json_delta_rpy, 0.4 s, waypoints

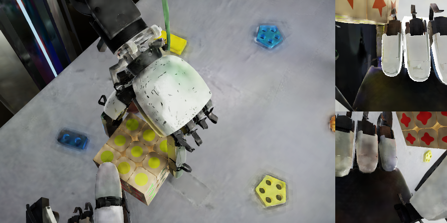R 362 -228 107, -14 99 -1, 0 1 100, 96, tips 38 133 71, 41 7 80, 26 76 7, 41 75 -8, 54 72 -21. L 382 -156 129, 1 -82 -58, 100 1 0, 89, tips 40 -128 71, 40 -12 76, 25 -71 7, 30 -78 -18, 51 -69 -22. Camera 512 -300 705, -22 33 -92, 84 54 0

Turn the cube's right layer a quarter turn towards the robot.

{"right": {"position": {"x": -0.7, "y": 17.4, "z": 1.6}, "rotation": {"roll": 0.6, "pitch": -0.4, "yaw": 0.2}, "grip": 0.73, "thumb": {"thumb_x": 0.8, "thumb_y": -3.1, "thumb_z": 0.3}, "index": {"index_x": 1.0, "index_y": 3.3, "index_z": 0.2}}, "left": {"position": {"x": 0.0, "y": -0.2, "z": 0.3}, "rotation": {"roll": 0.1, "pitch": -0.1, "yaw": 0.1}, "grip": 0.69, "index": {"index_x": 0.0, "index_y": 0.1, "index_z": 0.0}}}
